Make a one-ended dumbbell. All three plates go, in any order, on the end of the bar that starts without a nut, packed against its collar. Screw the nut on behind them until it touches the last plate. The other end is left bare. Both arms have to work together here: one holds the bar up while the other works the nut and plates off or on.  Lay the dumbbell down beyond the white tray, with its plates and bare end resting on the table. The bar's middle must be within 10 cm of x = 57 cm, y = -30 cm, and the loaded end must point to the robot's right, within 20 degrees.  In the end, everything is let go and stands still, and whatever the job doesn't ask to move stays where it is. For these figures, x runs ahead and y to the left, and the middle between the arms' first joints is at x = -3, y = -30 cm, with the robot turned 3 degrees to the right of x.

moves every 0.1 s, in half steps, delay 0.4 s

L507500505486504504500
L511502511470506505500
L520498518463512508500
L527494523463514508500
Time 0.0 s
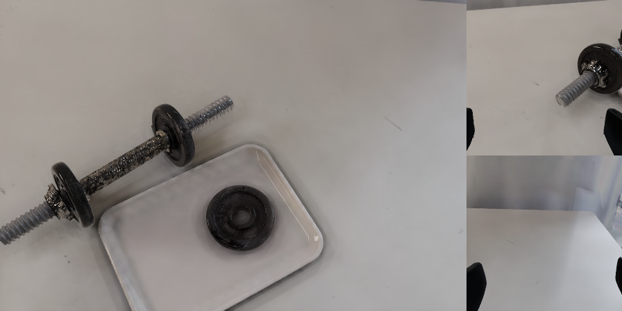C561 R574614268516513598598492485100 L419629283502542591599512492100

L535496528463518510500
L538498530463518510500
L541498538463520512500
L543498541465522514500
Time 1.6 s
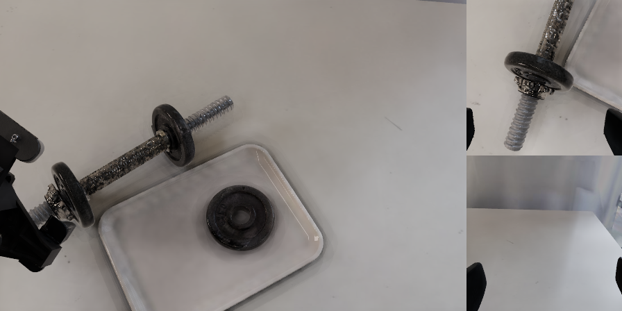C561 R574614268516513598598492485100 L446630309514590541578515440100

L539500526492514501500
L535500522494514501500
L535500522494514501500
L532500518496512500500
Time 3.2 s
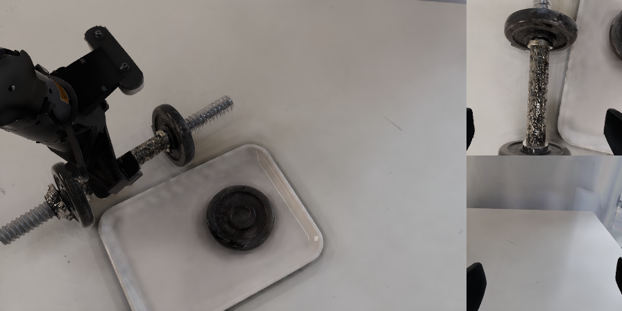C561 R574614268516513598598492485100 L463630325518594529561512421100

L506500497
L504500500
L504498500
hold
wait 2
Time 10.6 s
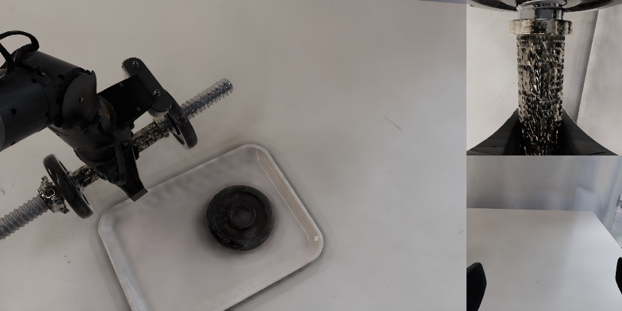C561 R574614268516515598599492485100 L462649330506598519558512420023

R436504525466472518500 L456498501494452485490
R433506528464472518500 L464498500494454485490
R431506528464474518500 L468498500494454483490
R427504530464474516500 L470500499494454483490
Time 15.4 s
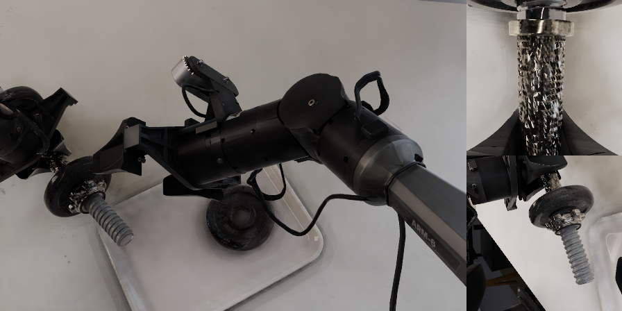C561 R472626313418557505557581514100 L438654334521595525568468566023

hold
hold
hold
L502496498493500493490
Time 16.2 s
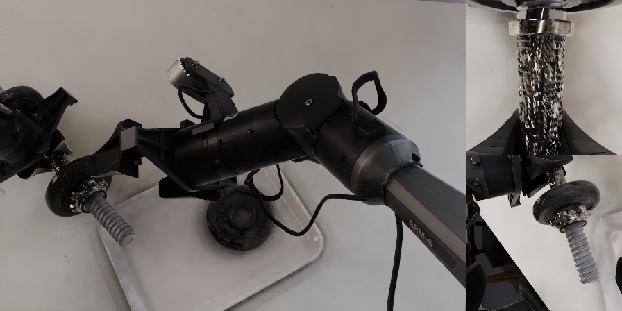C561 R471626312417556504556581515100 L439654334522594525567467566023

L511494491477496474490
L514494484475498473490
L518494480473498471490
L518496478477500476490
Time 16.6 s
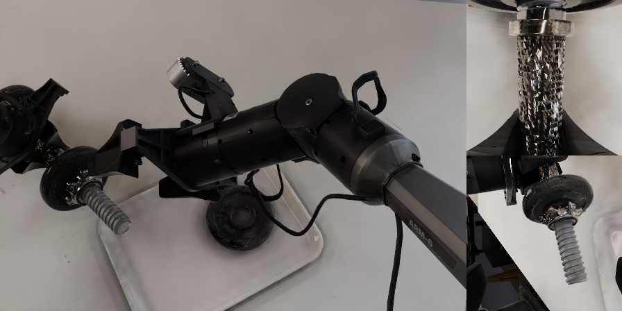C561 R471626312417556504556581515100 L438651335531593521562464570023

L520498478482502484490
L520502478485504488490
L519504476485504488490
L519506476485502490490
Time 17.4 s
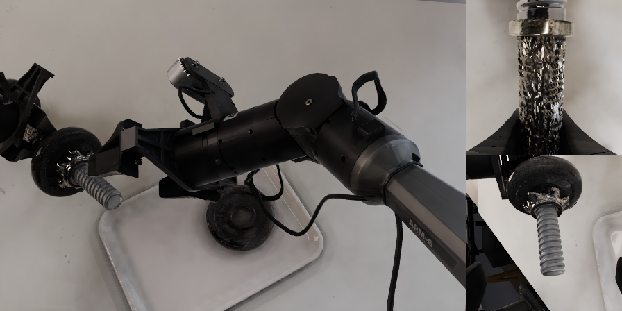C561 R471626312417556504556581515100 L438649337540590516555462574023

L508510481492502497490
L506510485492502497490
L505508487492502499490
L503508488494500499490
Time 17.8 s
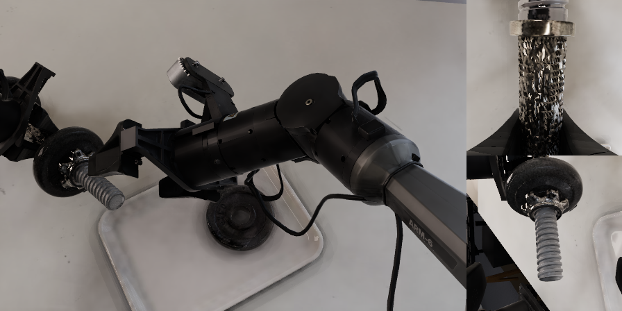C561 R471626312417556504556581515100 L439648336542589514555462575023

L501508492
L499508492
L501508492
L501506494
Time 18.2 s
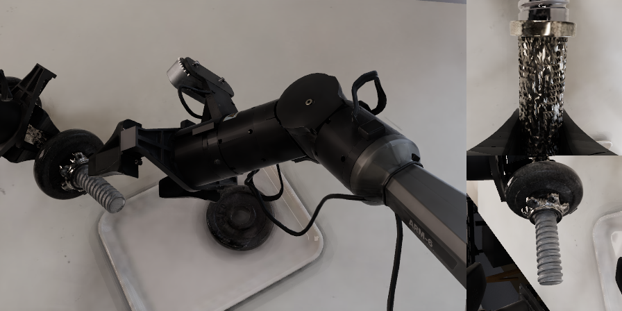C561 R471626312417556504556581515100 L440648335543589512555463575023

L499506494
L499506494
L499506494
L501506494
L501506494
L499506494
L500504496
L500504496
L500504496
L500502498
L500502498
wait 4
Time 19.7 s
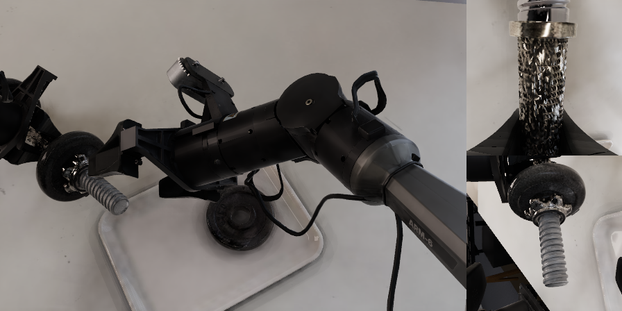C561 R471626312417556504556581515100 L440649334544589512554463576023

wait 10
R477518507500498504471
R453536513501496510471
R447540514501496510484
R443540514503496510500
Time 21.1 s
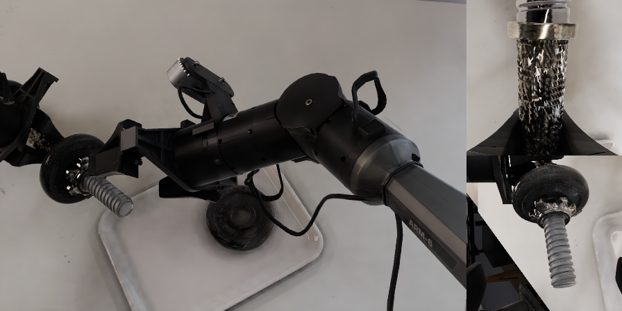C561 R471626312417556504556581515100 L440649334544589511554464576023

R448534518503498510500
R458524517505498507500
R463518514
R467512514
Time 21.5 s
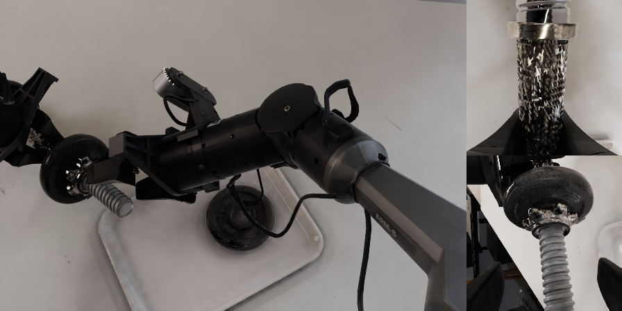C561 R464633313415552501552584516071 L440649334544589511554464576023

R475504511
R485500508502502500466
R493498505500504500466
R496498504500504500481
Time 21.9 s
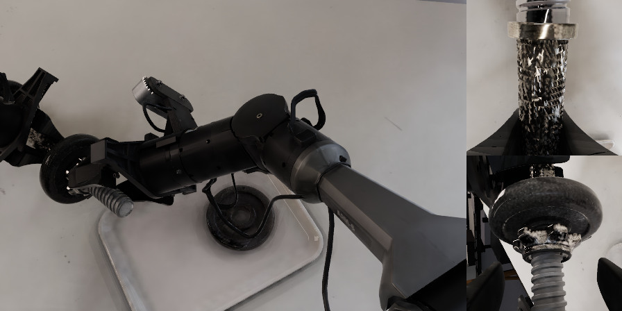C561 R457637315413550500549585518071 L440649334544589511554464576023

R498498504500502500493
R498498504500502500494
R498498504500502500494
R498498504513498488504
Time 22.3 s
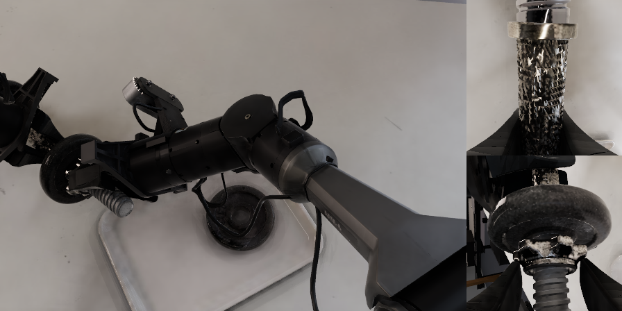C561 R456638315413549500549585518044 L440649334544589511554464576023

R499500506526494479500
R500500504535490470500
R500498504541488467500
R502498504543488467500
R502498504543488467500
R502496504543488467500
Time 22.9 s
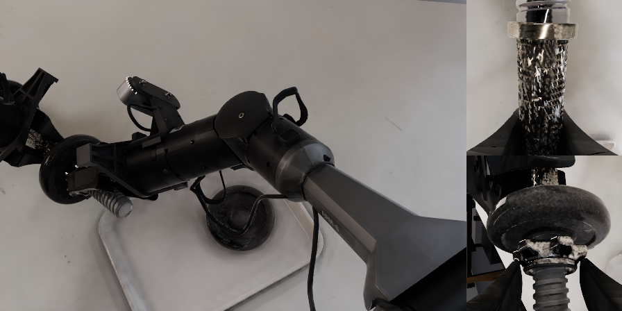C561 R456638315417556501555579527044 L440650334543590511555464576023

R503496506541486467500
R503496506541486467500
R503496506541486467500
R502496504543486467500
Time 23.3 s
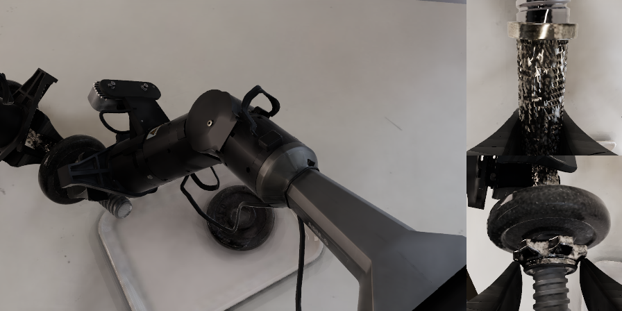C561 R456639316429570509565560547044 L440650334543590511555464576023

R502494504543486467500
R503494506543486467500
R502494504541486467500
R502494504541486467500
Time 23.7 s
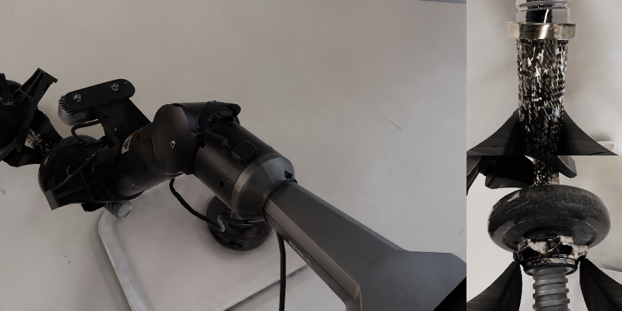C561 R456639316441579519569536563044 L439650334543590511555464576023

R502494504541486467500
R502494504541486467500
R502494504541486467500
R502494504541486467500
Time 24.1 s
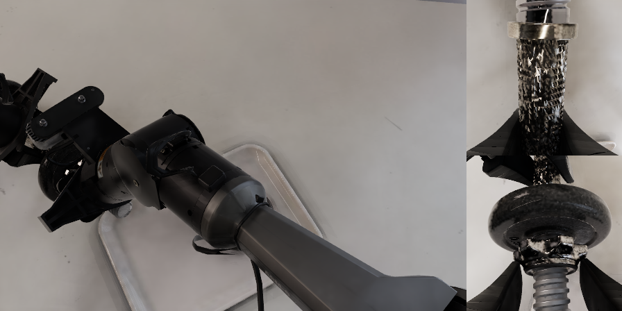C561 R457639316454583532567509573044 L439650334543590511555464576023

R502494502541486467500
R502496502541486467500
R502496502541486467500
R502496502541486467500
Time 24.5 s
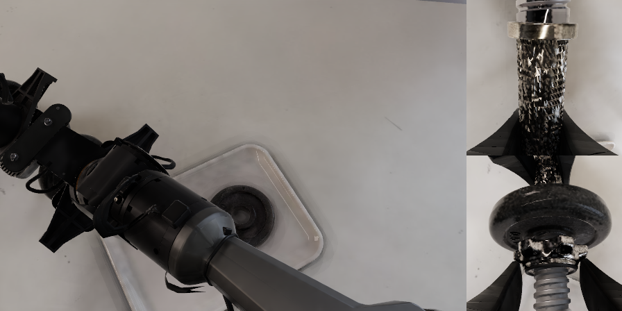C561 R457639317466582546560481578044 L439650334543589511554464576023

R502496502541486467500
R502496502540486465500
R502494502540486465500
R502494502540486465500
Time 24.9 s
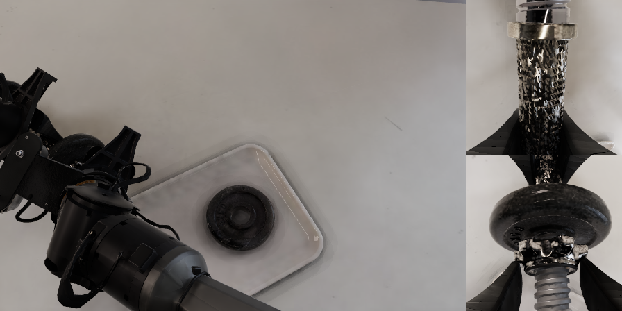C561 R458638317476576561548454575044 L440649334543589511554464576023

R502494502540486465500
R502494502540486465500
R502494502540486465500
R500496500530490477519
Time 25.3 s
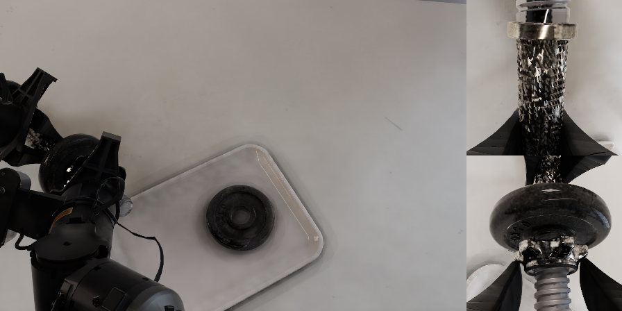C561 R458638318484565574531432566044 L440649334543589511554464576023

R498496500517492486519
R500498500507496495511
R506498503506500497500
R507498505
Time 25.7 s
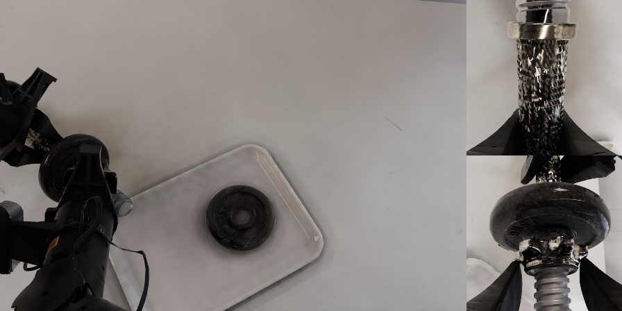C561 R458638318487552584513417554051 L440649334543589511554464576023

R506496503
R508498501491494505517
R510498497475488513517
R505494493466482522507
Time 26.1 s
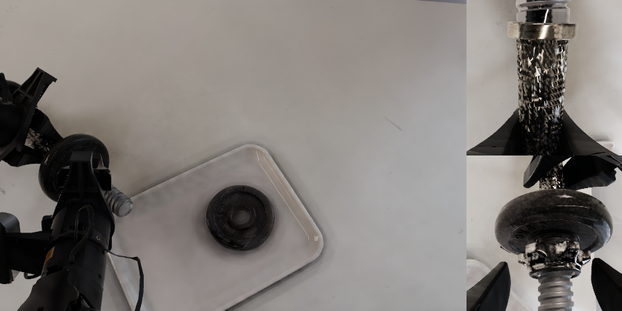C561 R457638317486550585511415552062 L440649334543589511554464576023

R506488497465480528500
R506490495467480532500
R504492496468480536500
R499492494472482539500
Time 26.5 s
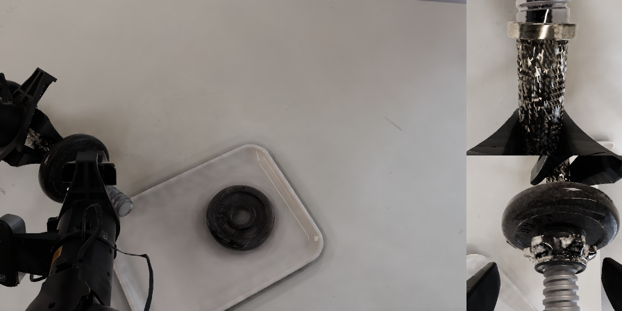C561 R458638316480557579511421560078 L440649334543589511554464576023

R497488494475482543500
R496486496481486546500
R496484498485488548500
R494484499485490548500
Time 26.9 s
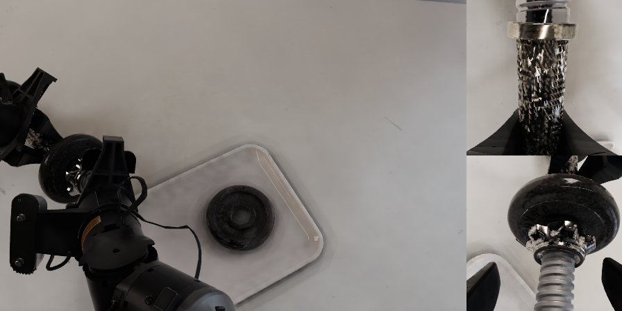C561 R459638315462566565518436575078 L440649334543589511554464576023

R494482501496494537500
R494480503501498540500
R495480507509506545500
R495476513514510553500
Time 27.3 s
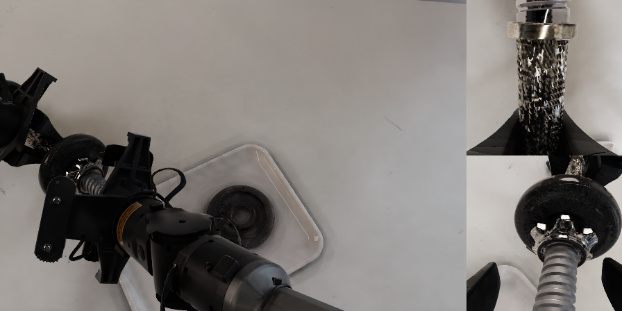C561 R459639314443562554526451583078 L440649334543589511554464576023

R496476521520516550500
R497482523524518548500
R500488518518514532500
R501488512512508517500
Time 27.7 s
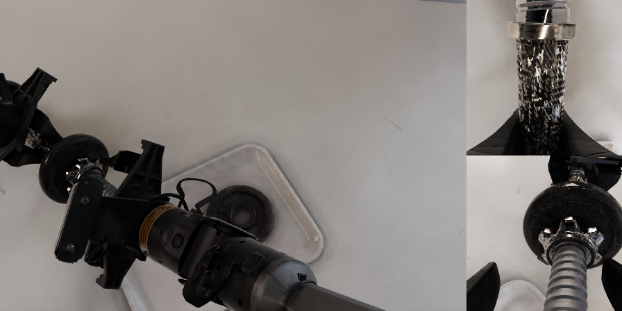C561 R458638313430548554536458583078 L440649334543589511554464576023

R499488506505504507500
R498490504504502504500
R498492502
R498492504
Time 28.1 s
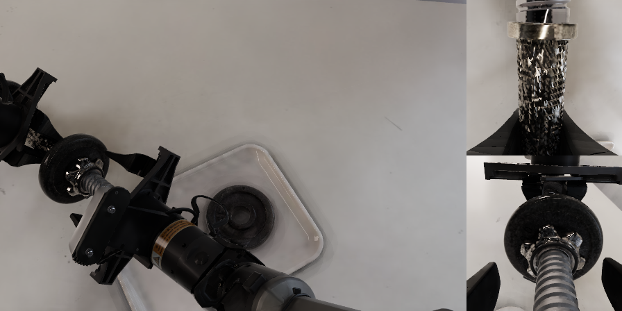C561 R458637316427529562549459577078 L440649334543589511554464576023

R500494502
R500496502
hold
hold
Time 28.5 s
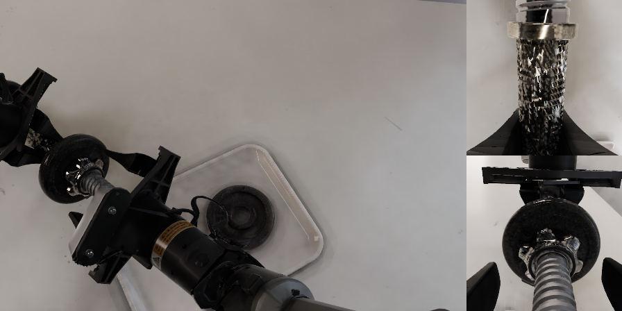C561 R458637316427528563550459576078 L440649334543589511554464576023

hold
R496504502489504509491
R493508507478508519491
R493506507478508519495
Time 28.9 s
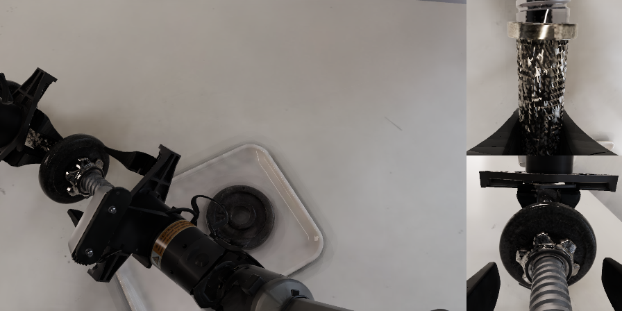C561 R458636316427527563550458576078 L440649334543589511554464576023

R493500507453516544500
R494494505429524564500
R496492504407532583500
R496490504401534588500
R496490502399536590500
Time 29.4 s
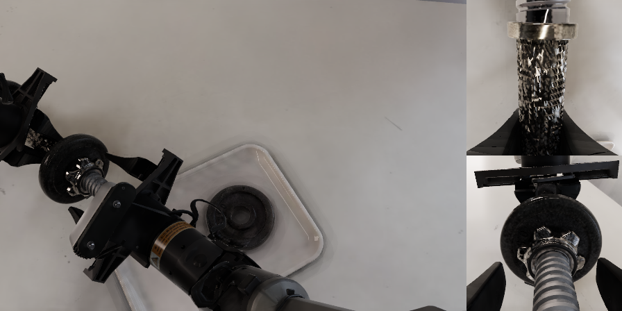C561 R457638317428528563558474577069 L440649334543589511554464576023

R496490502399536590500
R494490503399534590500
R496490502399534590500
R496490504399536590500
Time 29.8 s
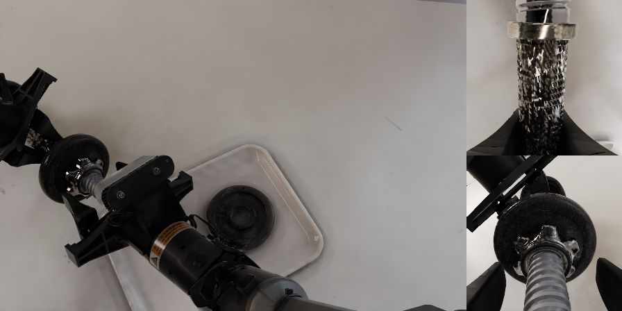C561 R457639317428529564569544558069 L440649334543589511554464576023

R496490504399536590500
R496488502399536590500
R496490502399536590500
R496488502467512532463
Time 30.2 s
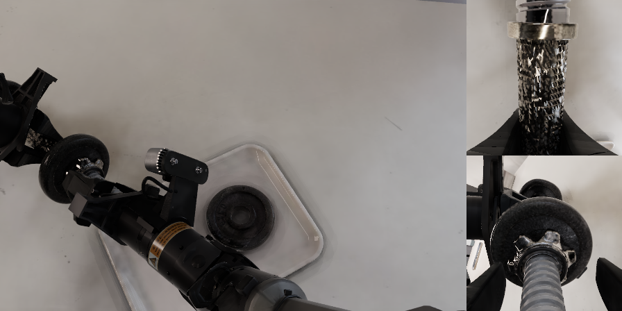C561 R457639316428529563541591504069 L440649334543589511554464576023

R496488502537488472463
R496488502587470430478
R496496500602464410492
R498498500606462407493
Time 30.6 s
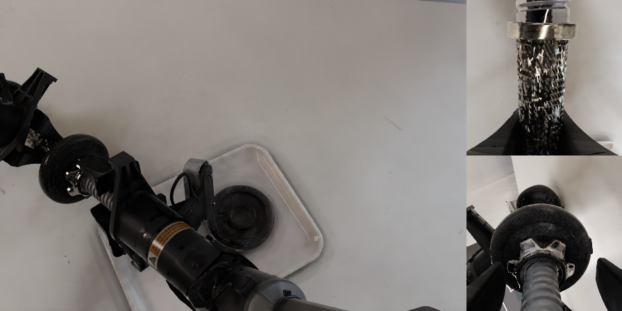C561 R457639316428530563496588454054 L440649334543589511554464576023

R498500498608460405493
R498500498608460403490
R498502498610460403490
R498502500610462403490
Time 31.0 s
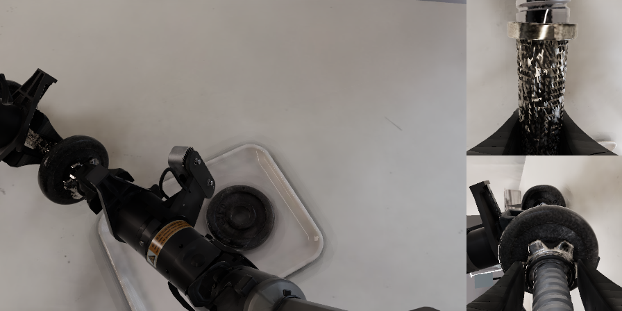C561 R457637317429527565539592504040 L439650334543590511555464576023

R498504500610462403490
R500504500608462403490
R500504500608462403490
R500506500608462401490
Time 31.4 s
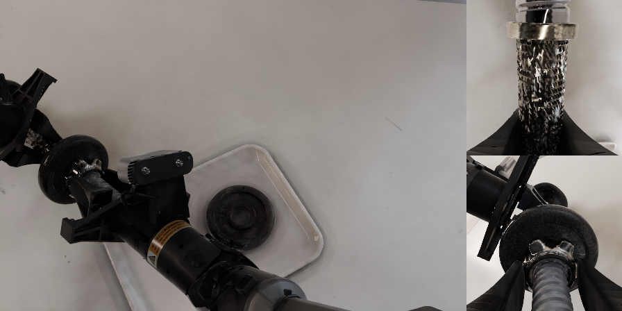C561 R457637317428526564569542560040 L439650334543590511555464576023

R500506500608462401490
R500504500608462403490
R500504502606464403490
R500504502606464403490
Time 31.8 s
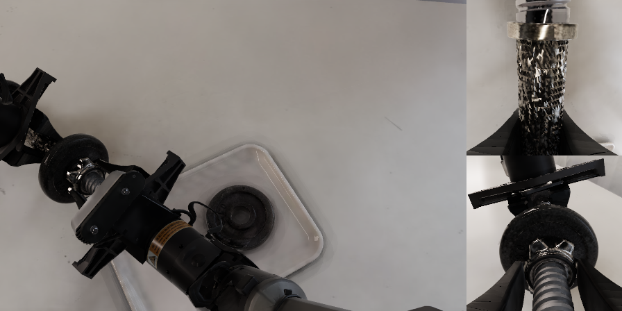C561 R457637317427525564554464576040 L439650334543590511554464576023

R500504504608464403490
R500502504606464405490
R500500504606464405490
R501500506537488468530
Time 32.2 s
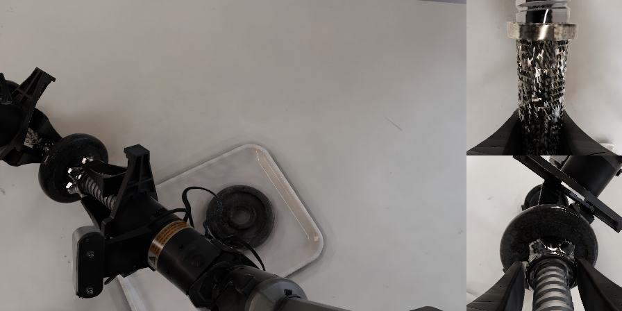C561 R456637316427526563503409542039 L439650334543590512554464576023

R499498506467512528530
R499496506416528572519
R499494506397536588500 L496500502
R498496504392536591500 L496500502
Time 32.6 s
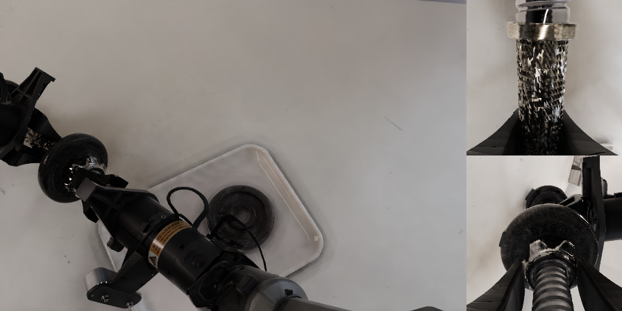C561 R456637316427527562456411488049 L439650334543590511554464576023

R500496504392536593500
R500498504392536593500
R498498504392536593500
R498498502392536593500
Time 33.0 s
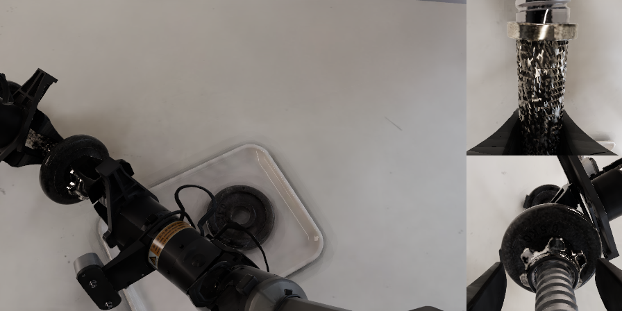C561 R457637317427527563500408539068 L440650334543589510554465576023

R498498502392536593500
R498496504392536593500
R498496504392536593500
R498496502394536593500
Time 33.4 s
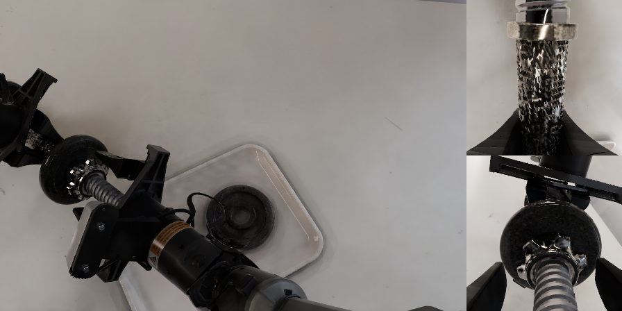C561 R457638317428527564551459575068 L440650334543589510554465576023

R498494502394536593500
R496494502396536592500
R496494502394536595500
R496492502394536595500
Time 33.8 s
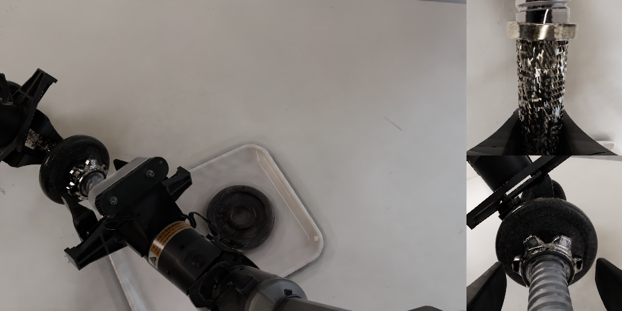C561 R457638317429528564570538561068 L440650334543589510554465576023

R496492502394536595500
R496492502396536592500
R496492502396536592500
R496490502431524564500
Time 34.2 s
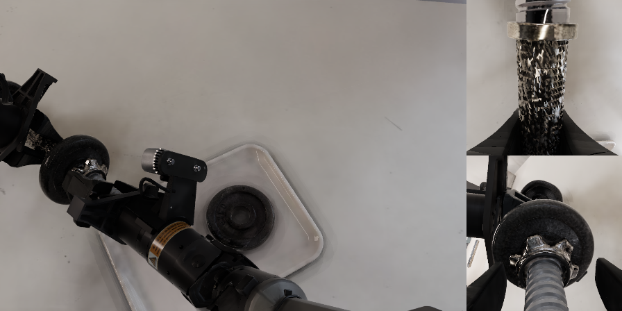C561 R457639317429529564542590507068 L440650334543589510554465576023

R496490502464514534500
R496490504489504511500
R496492502
R496492504
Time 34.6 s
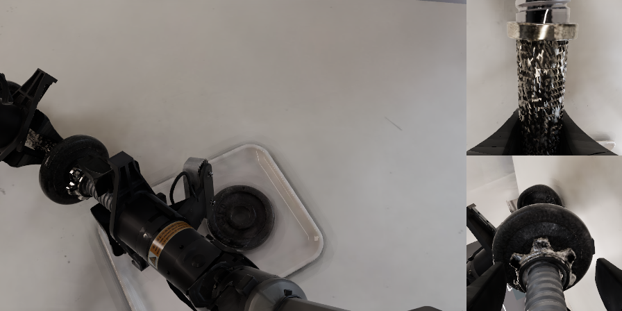C561 R457639316428529563492587451068 L440650334543589510554465576023

R496492504
R498492504
R498494502
R498496502
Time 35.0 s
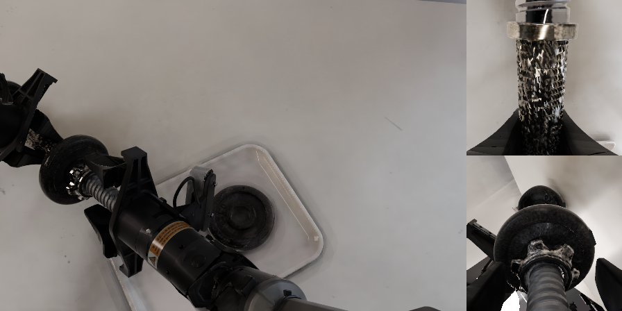C561 R457638316428529563487584447068 L440650334543589510554465576023

R498496502
R500496500
hold
hold
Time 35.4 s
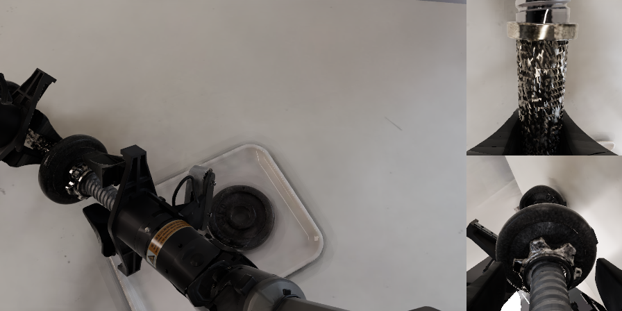C561 R456638317428529563487584447068 L439650334543589511554465576023

R500498500535488472463
R500496500570476442463
R500498498597466419478
R500500498606464409490
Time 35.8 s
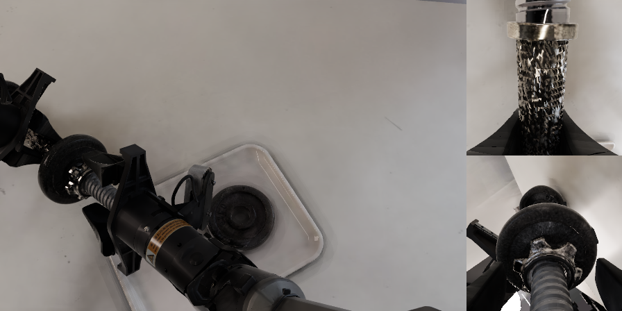C561 R456638317428529563487584447068 L439650334543589511554465576023

R500500498608462407490
R500500498610462407490
R500500498610462407490
R500500498610462407490
